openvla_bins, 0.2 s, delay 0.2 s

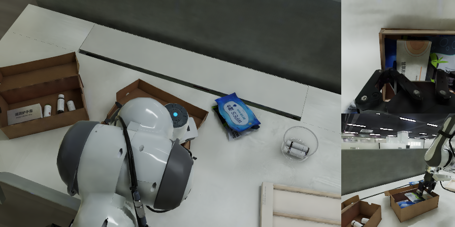R -30 123 1289, -12 35 93, -86 -50 8, 63. Camera 1253, 0 -50 -86

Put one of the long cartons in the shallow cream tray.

132 120 115 114 138 124 72
